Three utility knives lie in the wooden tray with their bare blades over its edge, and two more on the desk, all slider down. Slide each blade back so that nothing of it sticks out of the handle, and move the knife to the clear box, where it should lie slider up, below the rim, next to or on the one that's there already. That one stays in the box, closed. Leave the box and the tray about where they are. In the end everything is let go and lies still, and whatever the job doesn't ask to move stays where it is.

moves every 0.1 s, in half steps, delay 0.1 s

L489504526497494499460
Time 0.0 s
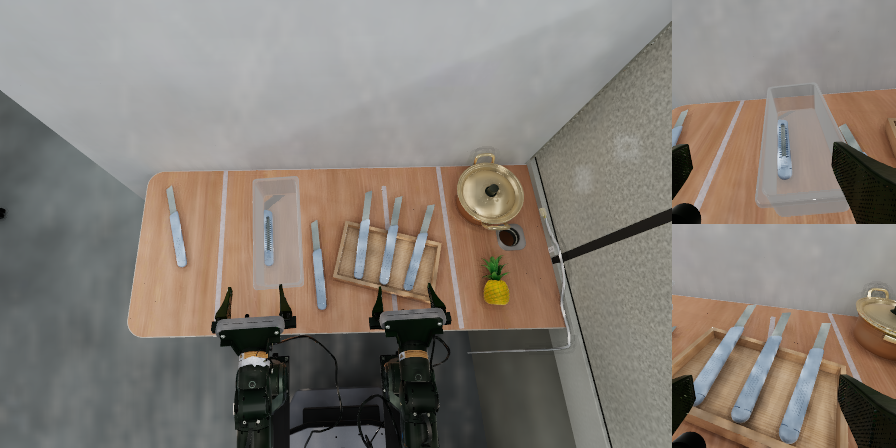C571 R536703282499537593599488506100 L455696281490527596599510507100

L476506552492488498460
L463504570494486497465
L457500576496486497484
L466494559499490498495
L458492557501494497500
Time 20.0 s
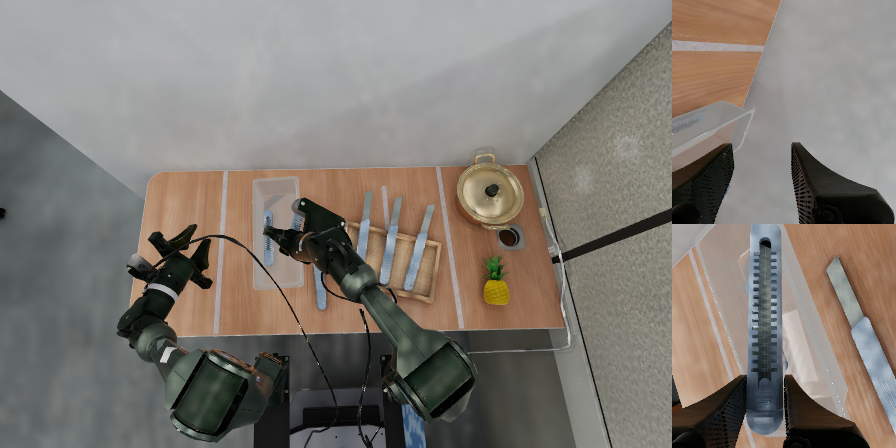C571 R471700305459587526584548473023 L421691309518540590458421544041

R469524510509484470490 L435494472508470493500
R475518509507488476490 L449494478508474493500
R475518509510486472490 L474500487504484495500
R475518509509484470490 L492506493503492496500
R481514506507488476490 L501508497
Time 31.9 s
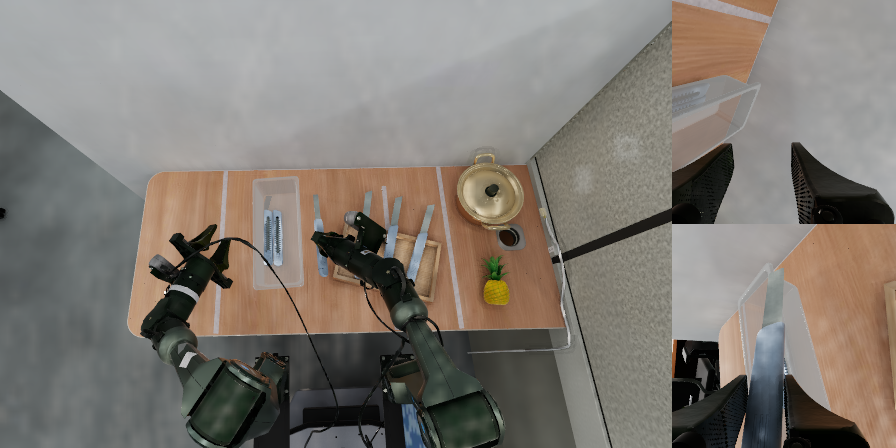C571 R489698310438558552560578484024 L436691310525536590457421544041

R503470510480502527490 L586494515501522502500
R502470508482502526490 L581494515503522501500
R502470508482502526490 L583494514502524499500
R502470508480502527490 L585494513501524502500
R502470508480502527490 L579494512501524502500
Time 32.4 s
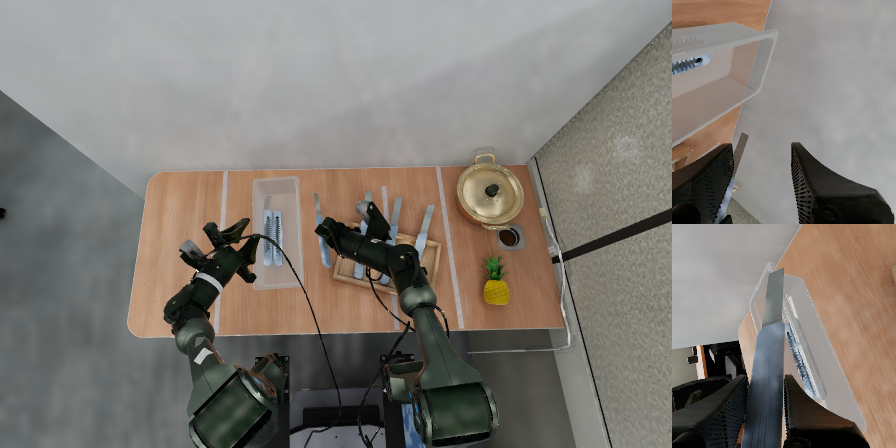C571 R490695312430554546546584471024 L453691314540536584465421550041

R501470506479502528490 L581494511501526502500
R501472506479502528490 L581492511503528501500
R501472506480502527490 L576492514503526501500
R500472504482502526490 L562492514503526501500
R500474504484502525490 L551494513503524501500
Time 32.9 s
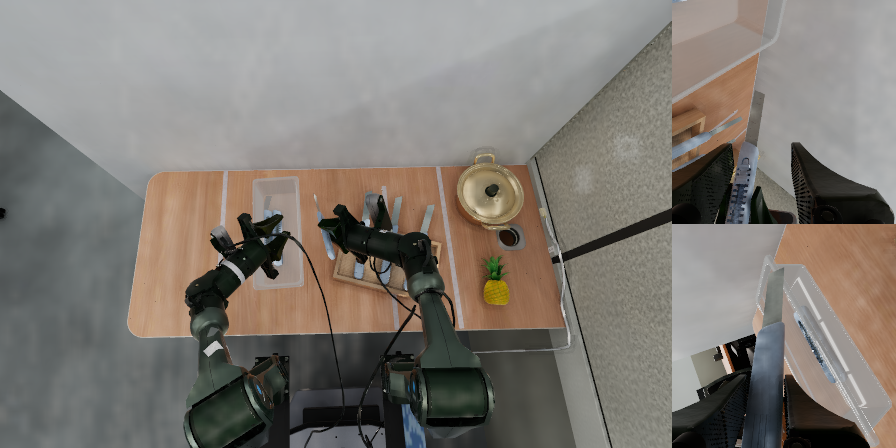C571 R491692314422549540531584456024 L470691315555536575475421557041

R499476503486504521490 L541494512503522501500
R499476503490502519490 L536492508503520501500
R497476504492502515490 L532490505503518501500
R497478504492502518490 L530490502503520501500
R499478503490502519490 L530492500503522501500
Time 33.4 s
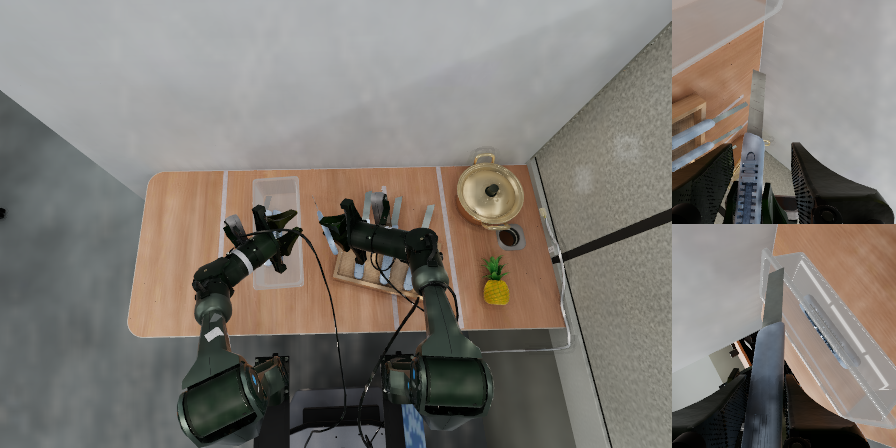C571 R491690314418544537521582447024 L477691318563537568482421559041

R499480503488502520490 L529492498503524501500
R499480503488502520490 L529492498503524501500
R497478504490502519490 L526492497503524501500
R497478504494502515490 L520494498503518501500
R498480501499502510490 L514494497502512499500
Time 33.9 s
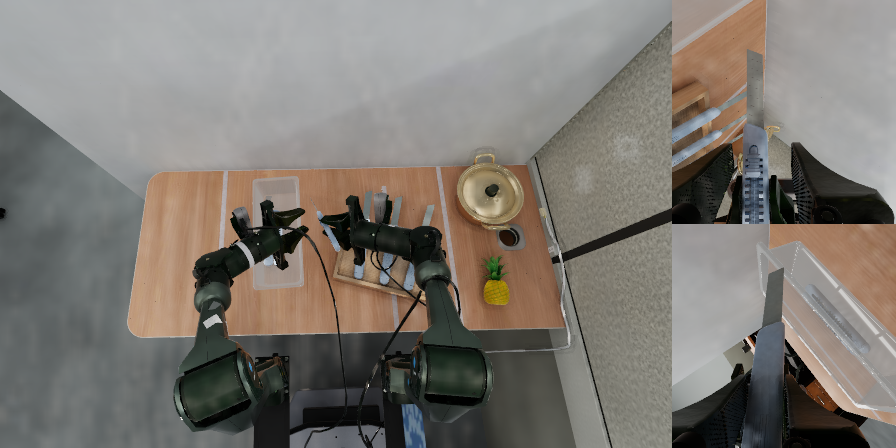C571 R491690315415539535512579440024 L480691318571537561489421561041

R498482501501502506490 L510492497502508499500
R498484501 L510492497503506501500
R498484501 L508492498503506501500
R500486500 L508492498503506501500
R500488500 L505492497
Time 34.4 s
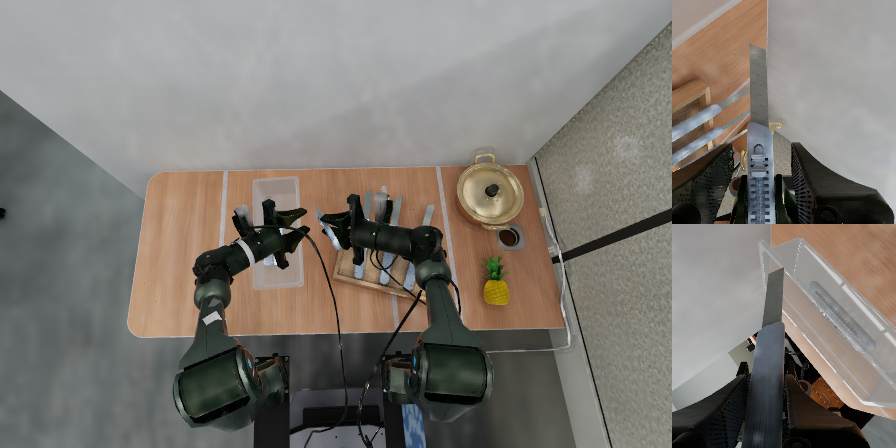C571 R491689315414538535509579439024 L481691318572537559490421561041

R500490500 L505496497
R500492500 L504498498
R500494500
hold
hold
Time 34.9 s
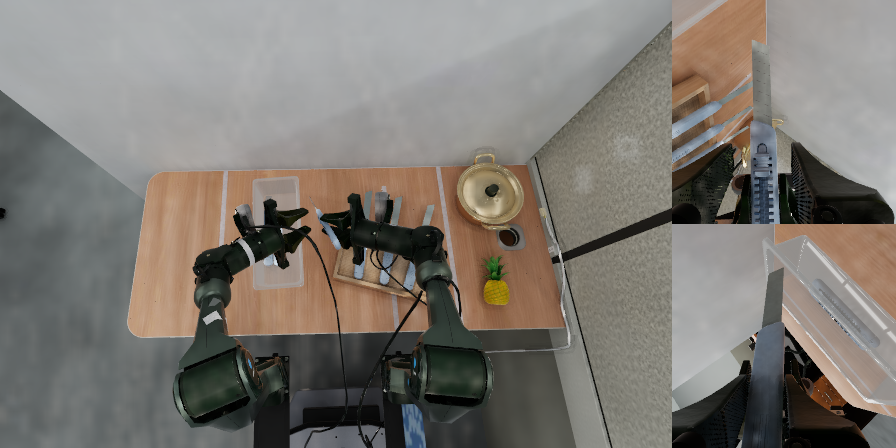C571 R491688315414537535509579439024 L482691318573536558491421561041

hold
hold
L509506509497500499460
L519514519494502497460
L527518524494500497476
L527518529495496498495
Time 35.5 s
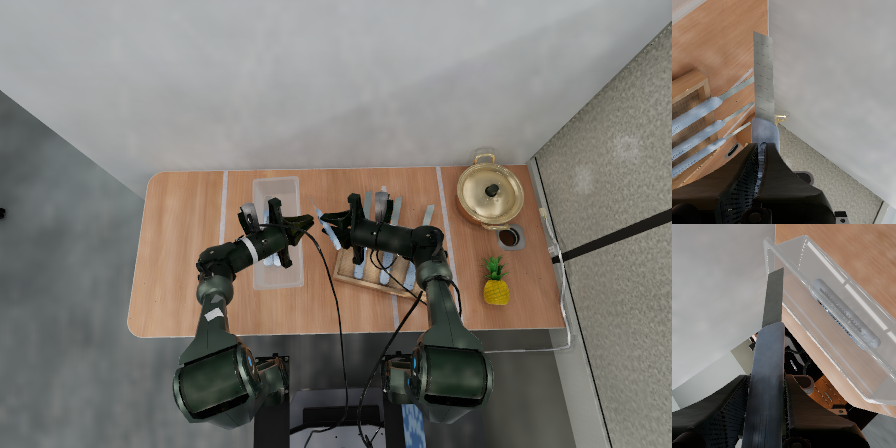C571 R491687315414536535509579439024 L485691318575536555493422562003

L522514524497494499500
L519510522498492501500
L512504509
R493500495 L507502501
R491500491 L507494487
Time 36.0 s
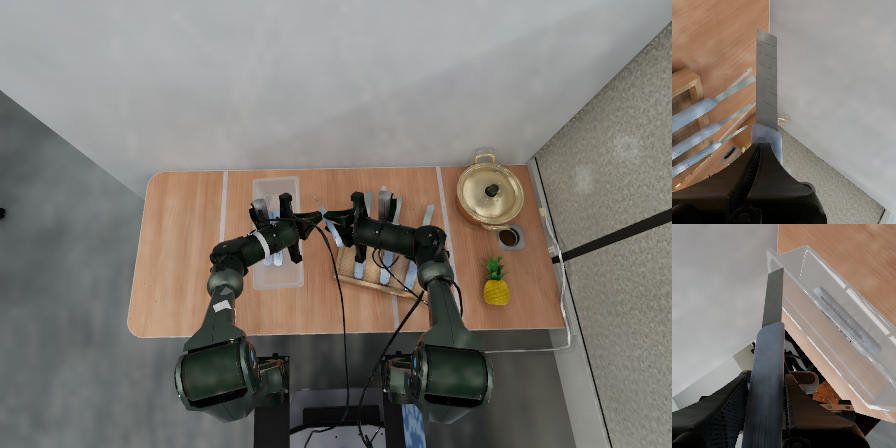C571 R493688316415537538508579440024 L489693321574537556492423563000

R491500491499494503490 L510488476
R492500493 L517476464
R494500494 L524466453
R496504497 L530460443501506497500
R497506499 L533458439500506496500
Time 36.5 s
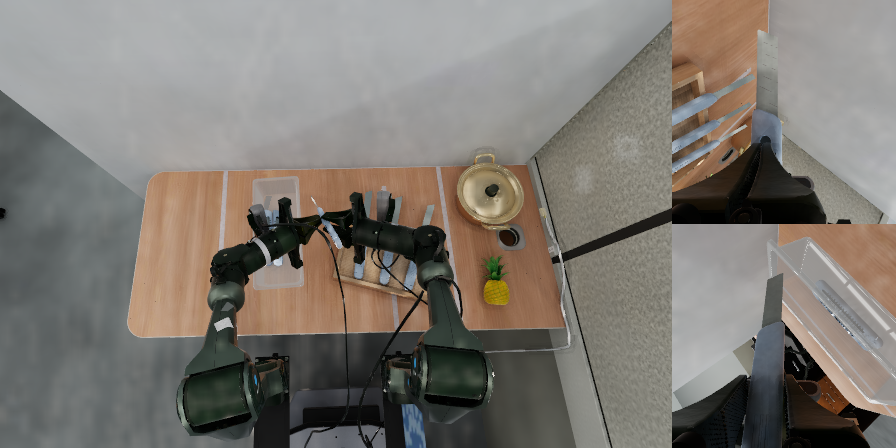C571 R492687315414536536507579440024 L489690317571538559490423563000

R500504500 L533456439500506496500
R500504500 L533456439500506496500
R500504500 L532458442500506496500
R501504502 L532458442500506496500
R503504501 L532456442498506496500
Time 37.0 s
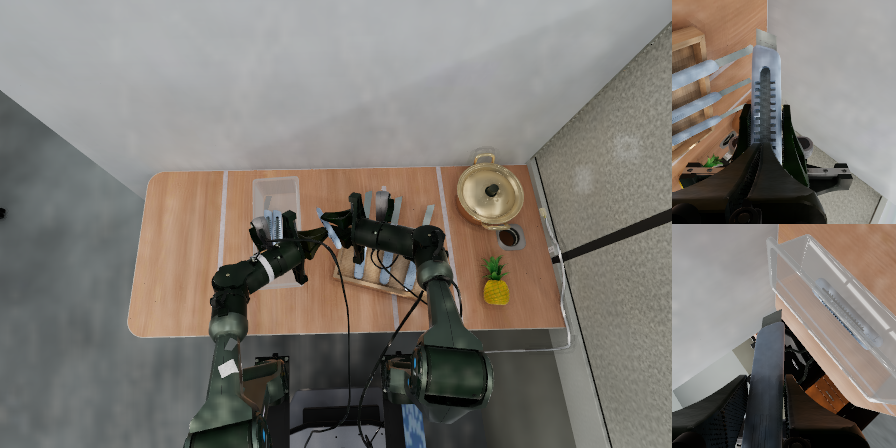C571 R491687315414536536508579440024 L493681307572538559490422562000

R503504501 L530454443498506496500
R501504502 L527462453498504496500
R502504504 L523468463
R504506503 L518476474501506497500
R506506506 L516478480503508496500
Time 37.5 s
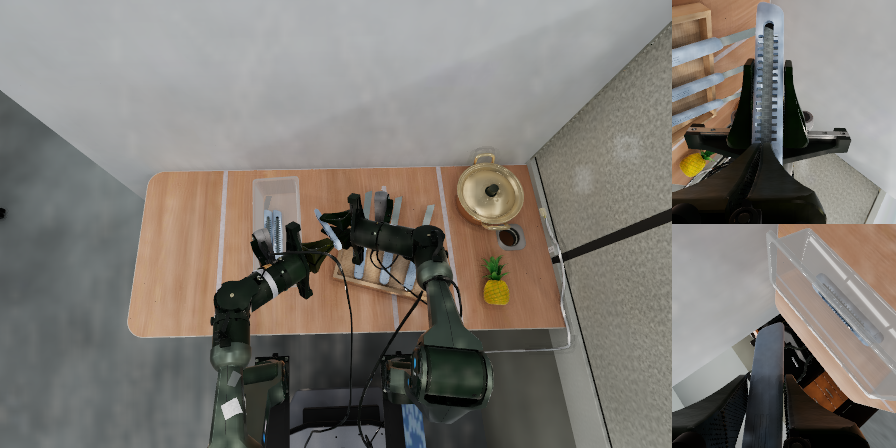C571 R491686314413535534508580440024 L495676300570539559490423563000

R507506508 L498492496503506496540
R506504506 L486502508503504496540
R505504504 L482506512503504496529
R505502502 L487508518503500496509
R505500502 L495510523
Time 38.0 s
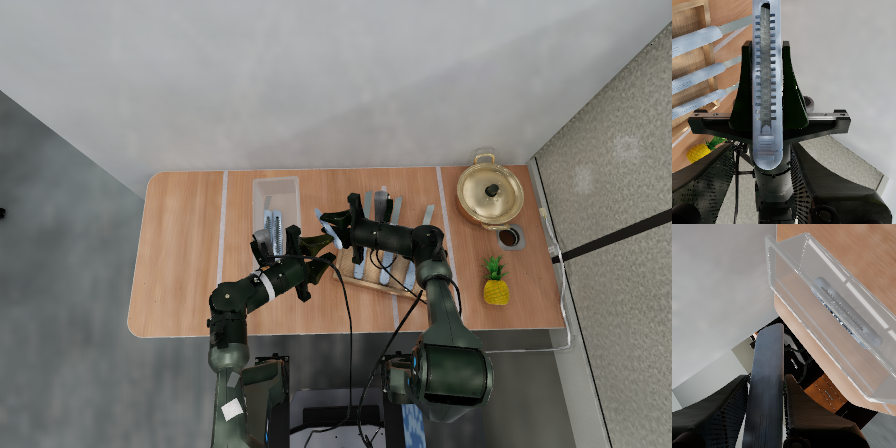C571 R491687315413536535508579440024 L496674298574537556493422562039

L503508521
L508506519
L510506518
L510506518500494500500
L507506517500494500500
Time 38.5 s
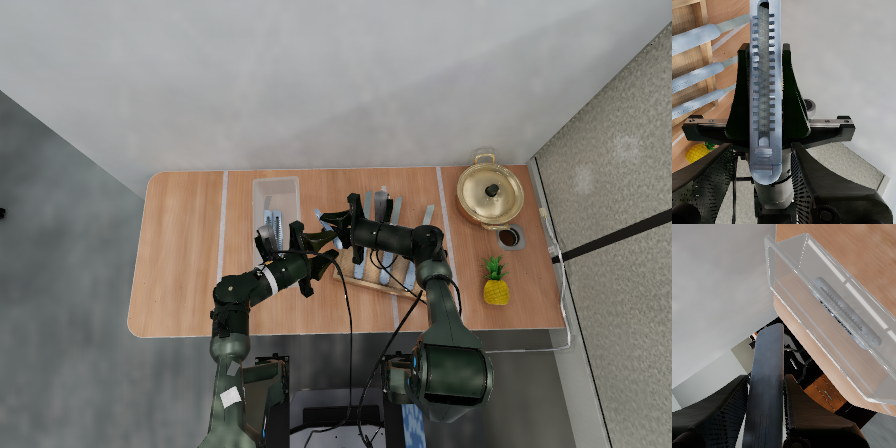C571 R491687315413536535509579440024 L497676300576536554492422562040

L503506514500492500500
L500504513500492500500
L495504512498494501460
L494504510498494501460
L494504510497494499476
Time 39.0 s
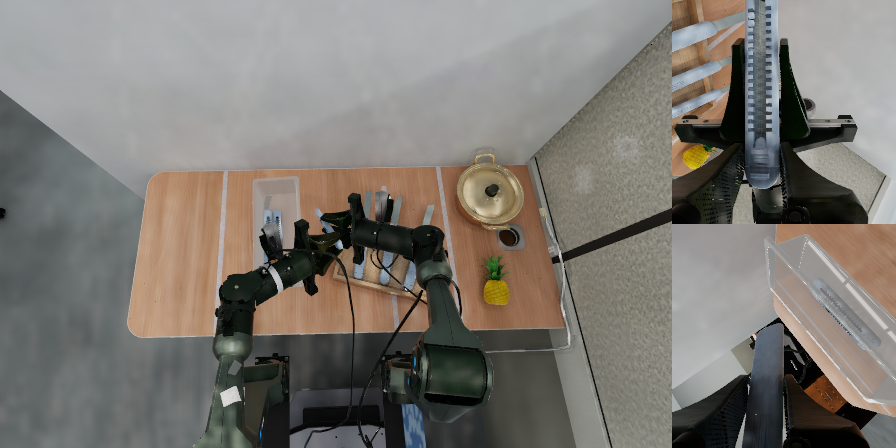C571 R491687315414536535509579440024 L500676301575536555493422562025

L493504508497494499478
L493504508497494499478
L495504507497496499478
L497504506
L496504505
L496502505
L496502505
L497502504
L497500504
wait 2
R497500499500500500523
R497500499500500500523
R497500499500500500518
R500498500 L503496494
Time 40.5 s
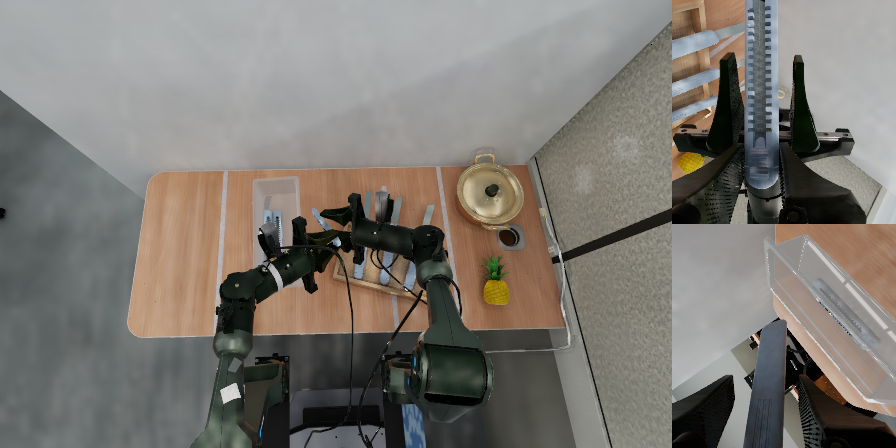C571 R491687315414536535508579439043 L498677303573537557490423563024

R500500500 L508494489504506500490
L508494489504506500490
L509496491503506501490
R512502505508502486500 L495496487504512511490
R525504509518502474500 L478496485504518525490
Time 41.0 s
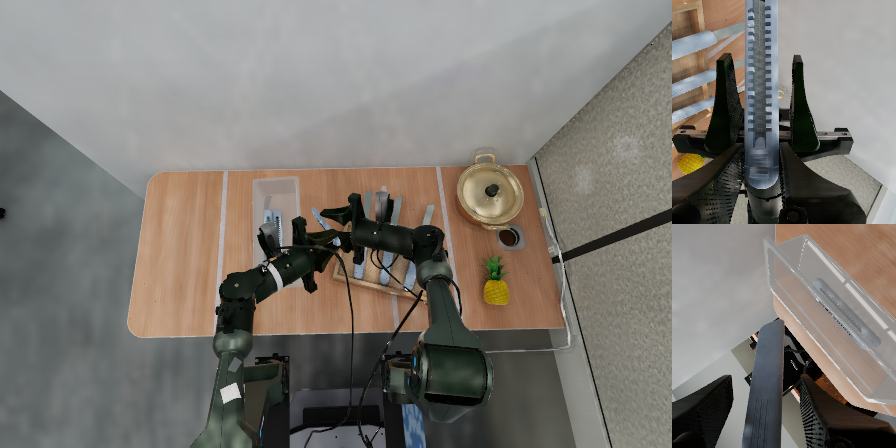C571 R491687315414536535509579439045 L498677303573537557491423563024

R534514511524502464500 L466506487506522536490
R535520510527502458500 L459518492504524541490
R536528508528502455500 L458536498503526544490
R535534506530502454500 L455548502502526545490
R530540502530502454500 L455554504502526545490
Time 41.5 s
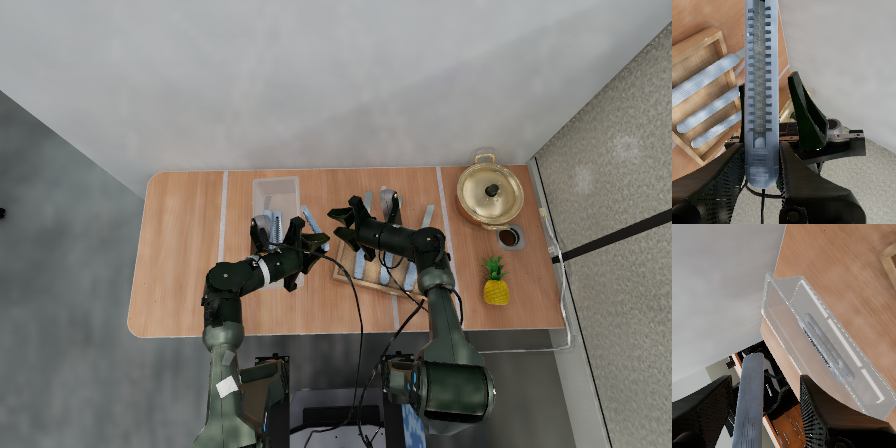C571 R496690316423548542524583450045 L493678301572550548516421559024

R530542500528500455500 L454556507503526544490
R530542500528500455500 L453556510504526545490
R530542500527502453500 L452554512504526545490
R530540500529502452500 L452554512504526545490
R532538501529502452500 L451554515506524545490
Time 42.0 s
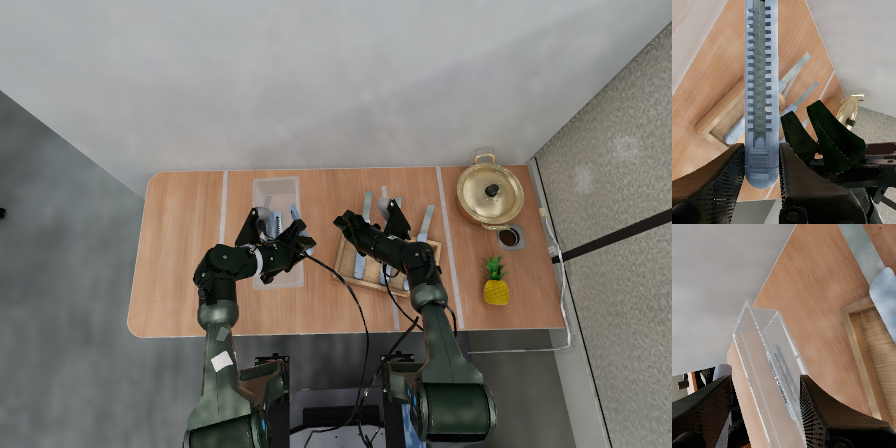C571 R501698316439560552548580464045 L484688302562569536548429552024

R532534501530500454500 L454552516507526546490
R532530501528502455500 L453550519507526546490
R530522502528502455500 L454546520508526548490
R530518502528504455500 L456542519510524547490
R530512500525504454500 L459538520510524547490
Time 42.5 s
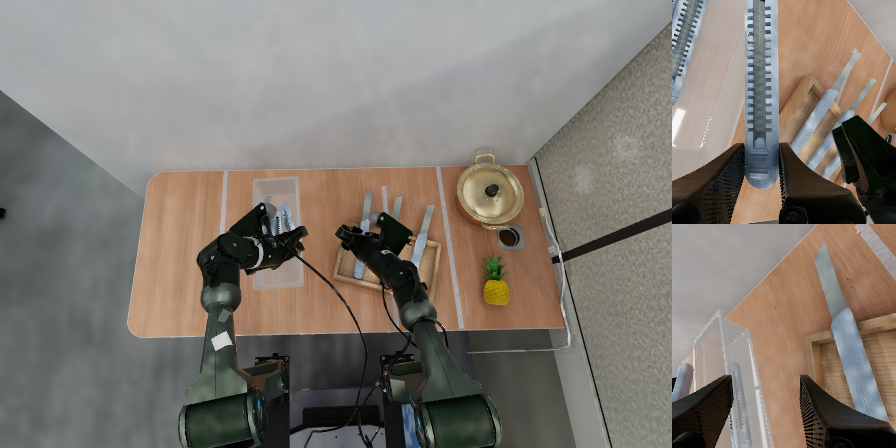C571 R506706315459565564572566479045 L475699302544586526578449537024

R530506497524504453500 L460536519509526545490
R531502494522504452500 L463532520509526545490
R530502493521504450500 L468530520509526545490
R529504491516504450500 L472530520507526546490
R528504489514506451500 L478530519504526545490
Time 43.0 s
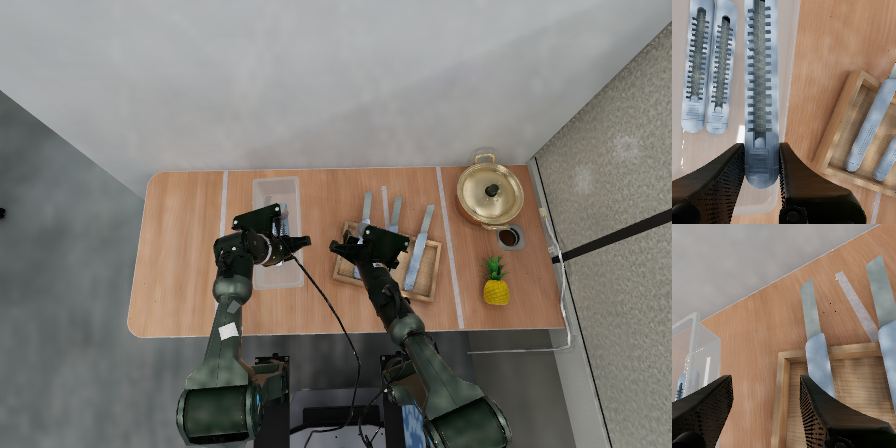C571 R510708313480564574589543487045 L469707303522595522595474518024

R523502492510504465500 L484522518504516532490
R521508493507504467500 L489510517505506518490
R519516492505504468500 L492502515507502508490
R519520492504504466500 L496500514506500503490
R516516496503504476500 L497500515506500503490
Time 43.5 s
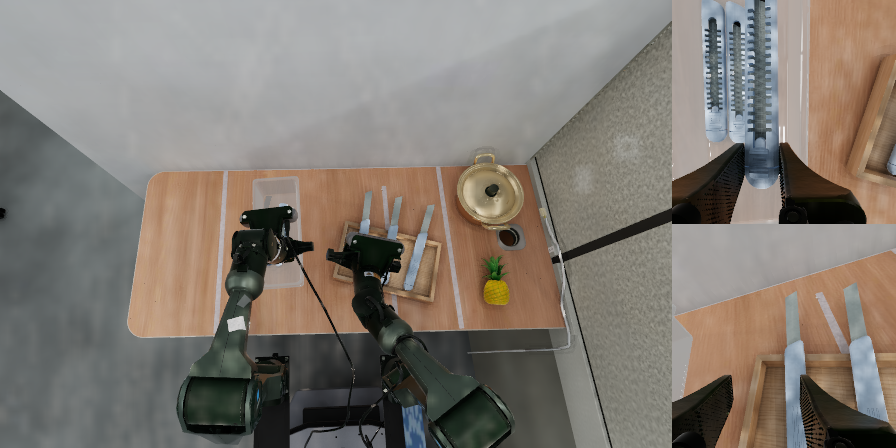C571 R513709311496562578597522488045 L467710304509598520599489508024

R515514499504504477500 L496500514506500503490
R512516498505504475500 L499500510
R512518498505502472500 L498500505
R512516498507502471500
R510508501506502478500
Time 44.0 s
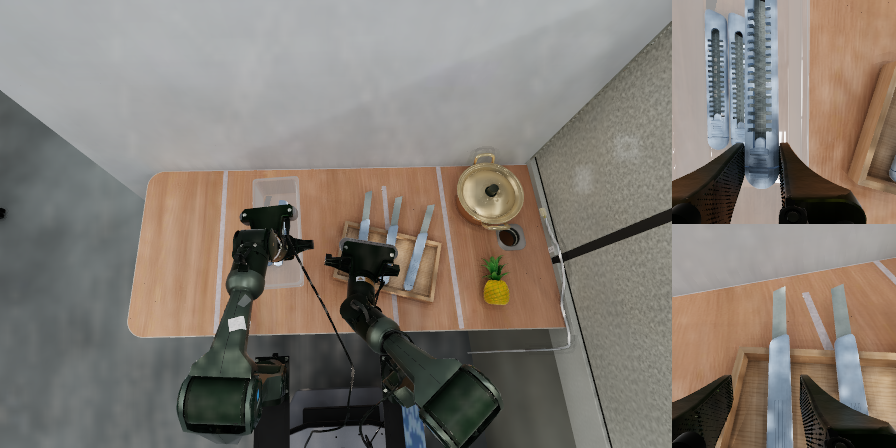C571 R514713310507561579599507486045 L467710305508597523599490508024

R508502502504502486500
R508500502502500492500
R506498503503500494500
R506500503
R506500503
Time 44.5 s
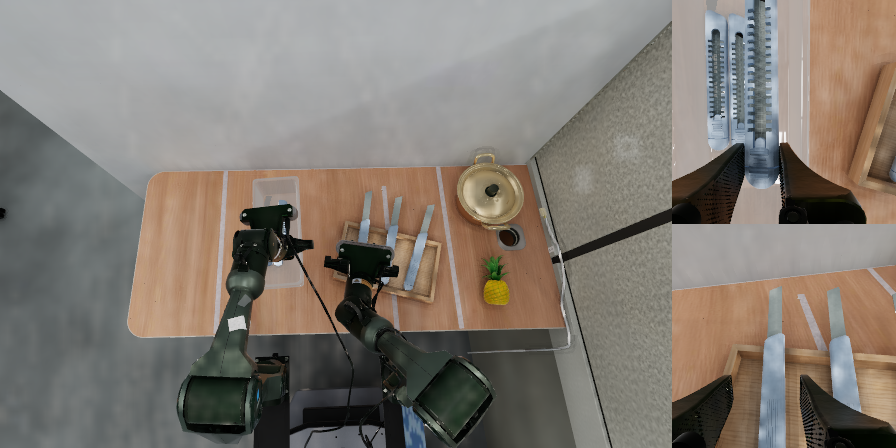C571 R514714310510560579599502486045 L467710306508597523599490508024

R505500502
hold
hold
hold
hold
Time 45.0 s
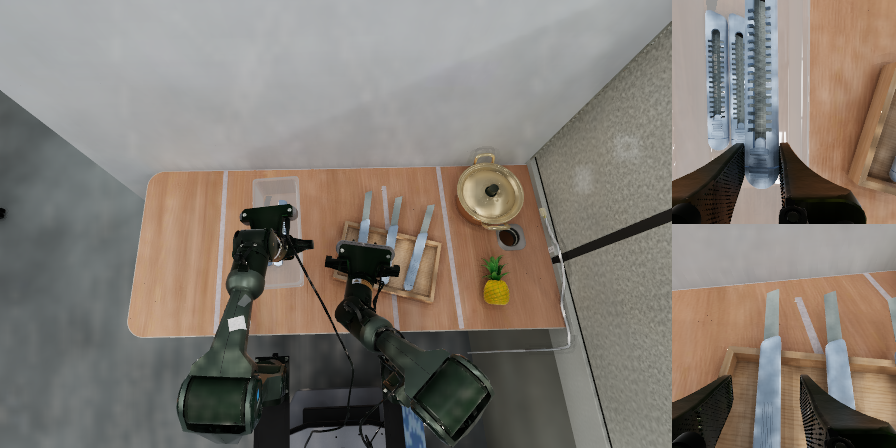C571 R515714310512559580599499486045 L467710306508597523599490508024

R500524512500500500491 L500530500
R499548523500500500491 L500560500
R499566528 L499582498
R500568525 L499588498
R502552517 L501564502
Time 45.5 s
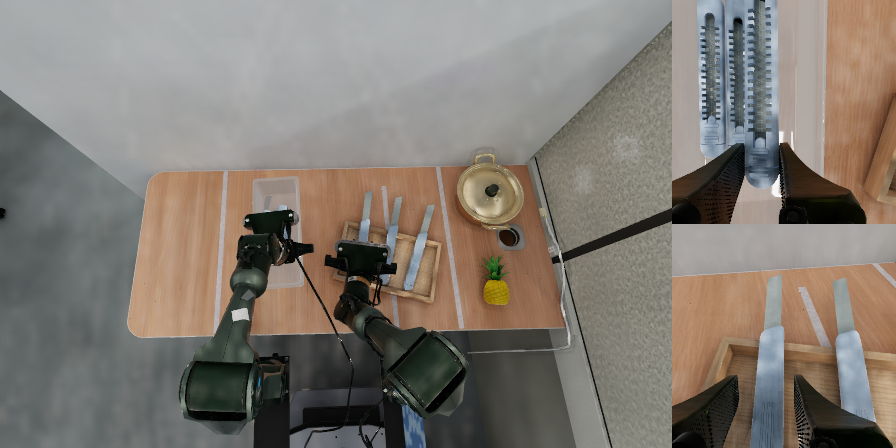C571 R515722313512559580599498487037 L466720305507597522599491509024

R503534510 L502542504
R503518505 L502522504
R504510503 L503514501
R505504502503502501463 L502508499501500497514
R505500502503502501463 L501504497
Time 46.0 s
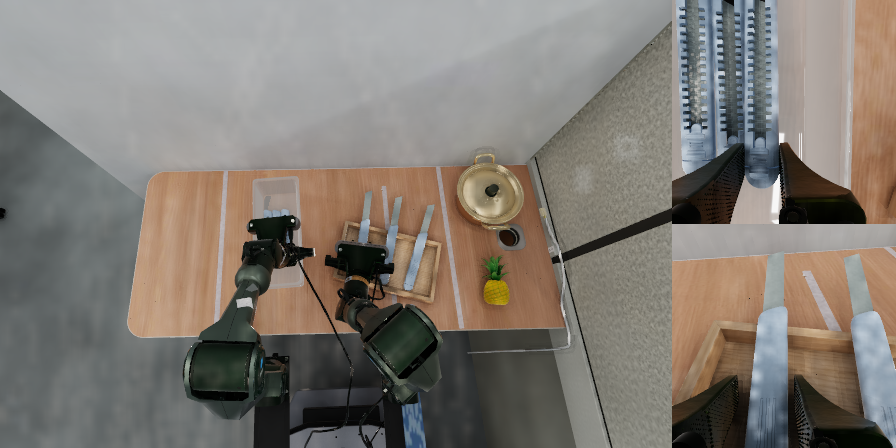C571 R515729314511559580599499487030 L466727306507597523599491508024

R505498502503502501477 L501502497
R504500500500502500477 L501502497499498498490
R504500500500502500477 L500504496497498499489
R504500500 L500502496497498499494
L501502497
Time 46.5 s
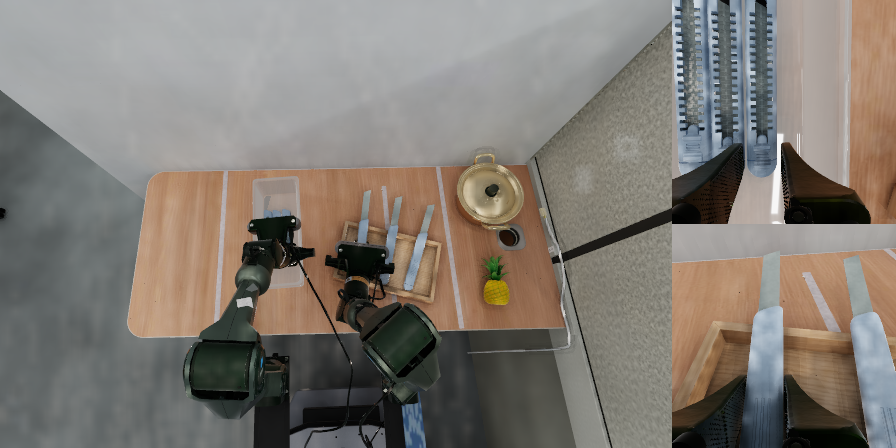C571 R515729314511558581599499487023 L467727306508597523599490507026

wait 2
R503494501 L501490497
R502486504 L499476498
R501470506 L495450498
R498454508 L490424503
R493438508497498515490 L491408505503492489511
R489428506496496530490 L493408504503484476511
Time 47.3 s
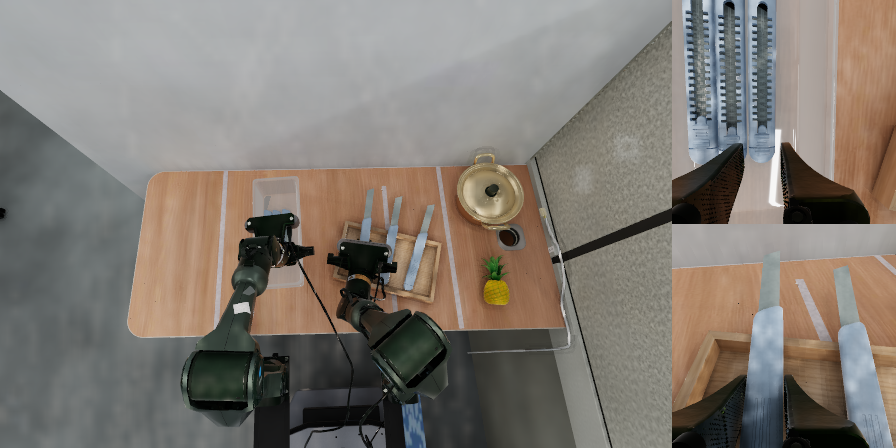C571 R516726315513558580599498486023 L467723305509597521599489508026

R484418509495494541490 L505418504500480466506
R479410511496492548490 L516428509501478461500
R471426514495490549490 L525438512500478459500
R466446512493490549490 L526444515500478459500
R461466508490490549490 L530448518500478459500
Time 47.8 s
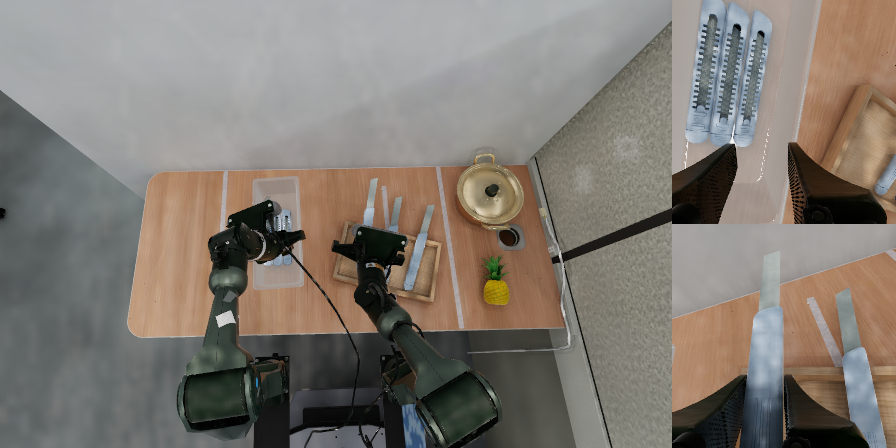C571 R515711317495563577595526485023 L467708306528593523590466526036

R458474507487492548490 L531452520501478461500
R455472506486492549490 L531458520500478459500
R455470504486492549490 L531462520499478457500
R453466501485492547490 L531464520499476457500
R452464499482492546490 L529466520499476457500
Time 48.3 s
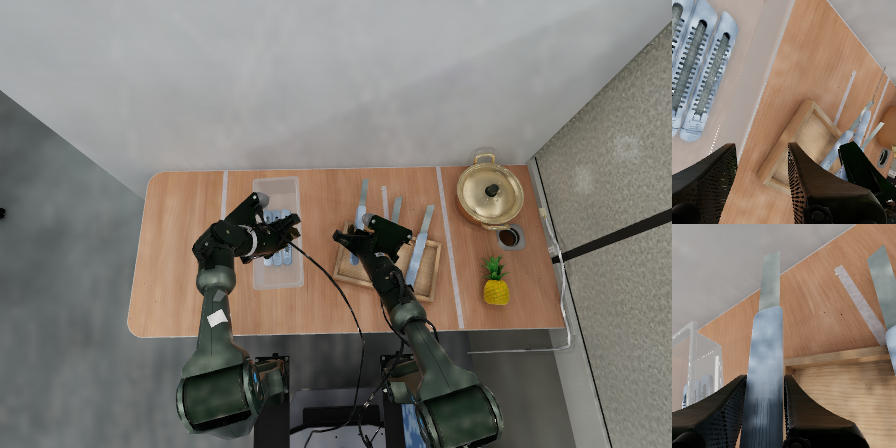C571 R510709317475566571584551482023 L472701310547583530573445540036

R452460496481492545490 L530470518498478458500
R453458494478492544490 L530474513495478457500
R453456494476492545490 L527476512495478457500
R454454491476492543490 L526476511497476456500
R456454490476492543490 L525476512497476456500
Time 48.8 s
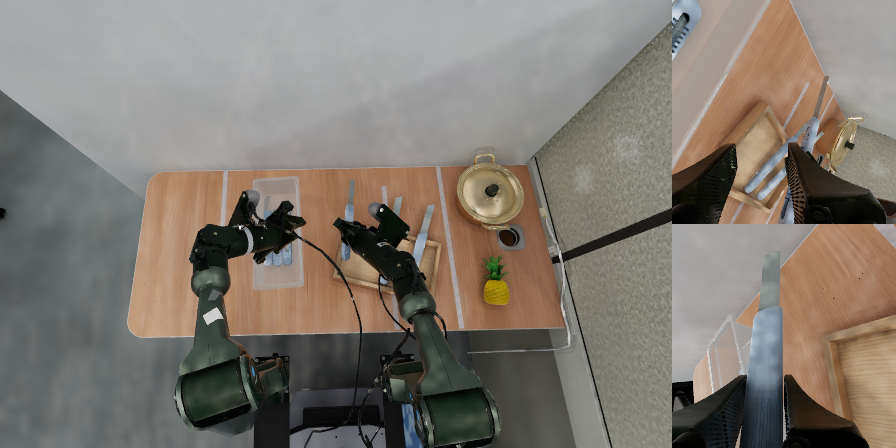C571 R502702317452564560562573472023 L478695315563566540543427553036

R459454491476492543490 L522476511497478456500
R461454491476492543490 L519478510498478455500
R463454491477494542490 L517480507499480457500
R471460493486494533490 L514484504500488470500
R474464494487496530490 L511486503501488472500
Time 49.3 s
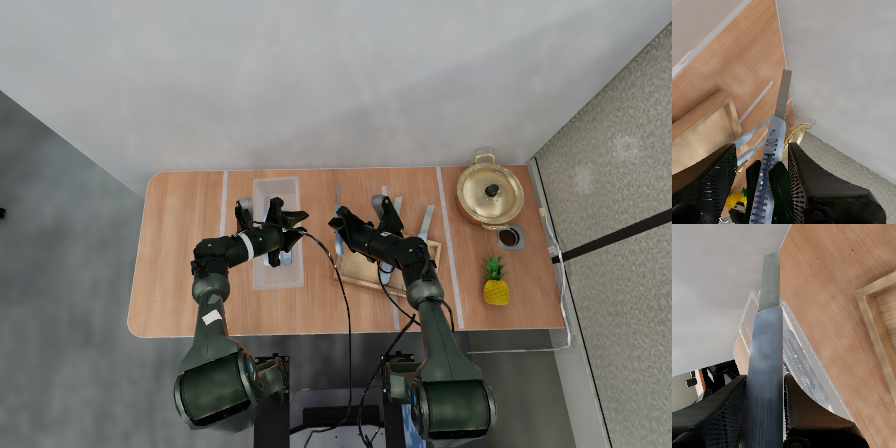C571 R497696316436559549544580460023 L481693317571550551513421560036

R475464495487496530490 L508486502501488472500
R476464497485496531490 L507488501501488472500
R477464496484494534490 L507488501501494481500
R477464496483494536490 L506490499503500489500
R479466495488494532490 L505490497504502495500
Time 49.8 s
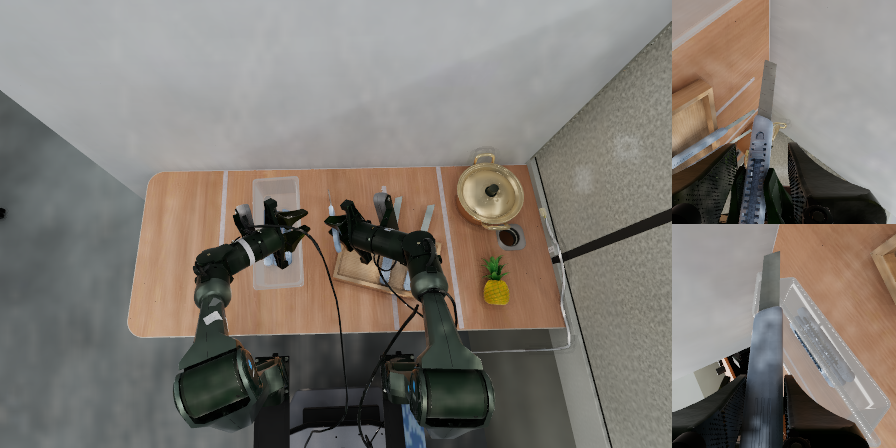C571 R494692315425551542527582449023 L481692318572538558492421561036

R480466497485494535490 L507492496
R482466496484494541490 L507492496
R485470497488496532490 L507492496
R487474498495496521490 L505492497
R489478497500496512490 L504494498
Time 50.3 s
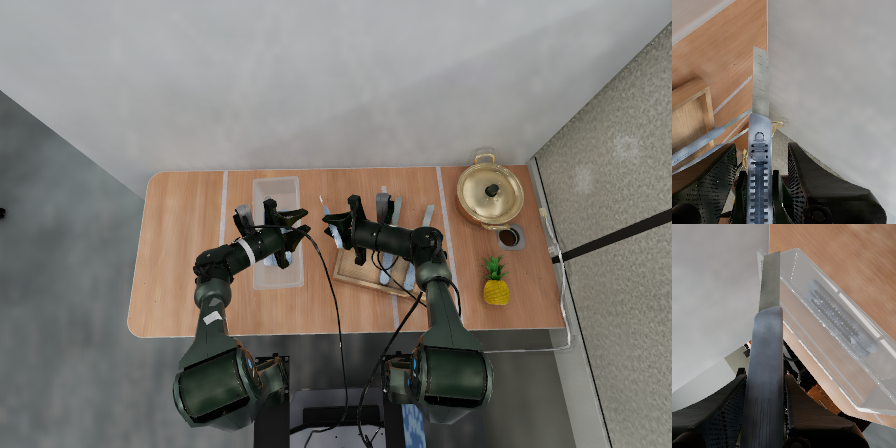C571 R492690315416540537511579439023 L482691318573537558491421561036

R491480496502496508490 L504496498
R491480496502496508490
R492480498504496507490
R492484498503496505490
R496488500
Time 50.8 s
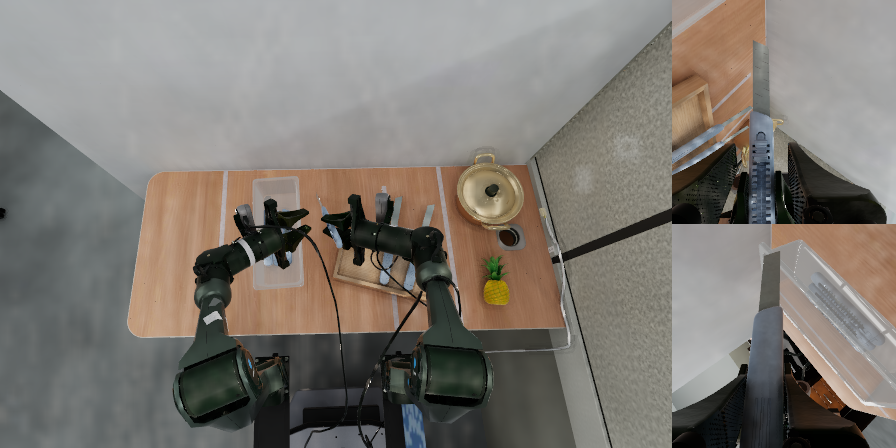C571 R491688315414538536509578439023 L482691318573536558491421560036

R498492501
R498496501
hold
hold
hold
L518512520500500500464
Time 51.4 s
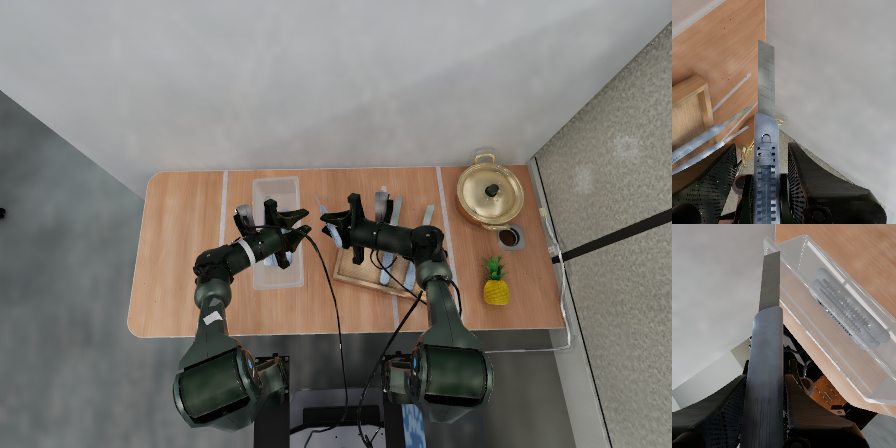C571 R491687315414536535509579439023 L482691318573536558491421560036

L535526540498500501464
L542528543498500501480
L534526541
L525516530
L521510523
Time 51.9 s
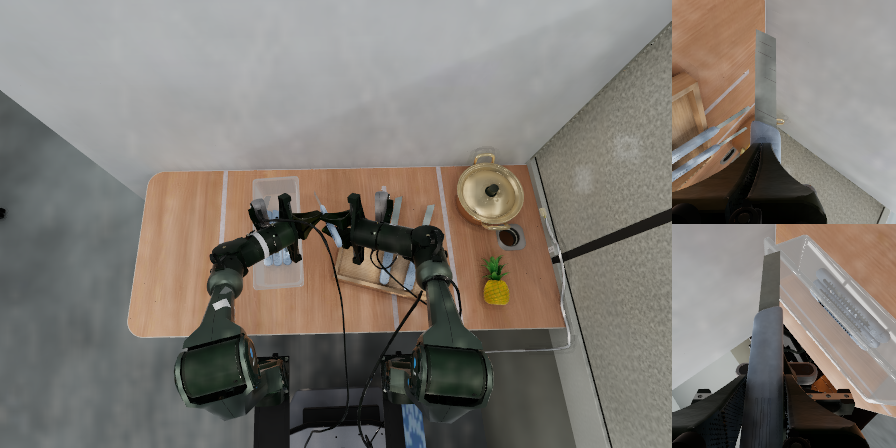C571 R491687315414536535509579440023 L489693322574535557491421561000

L516504509
L513500500
R495498496 L514494488
R494498494 L515488478
R494498494 L520478462
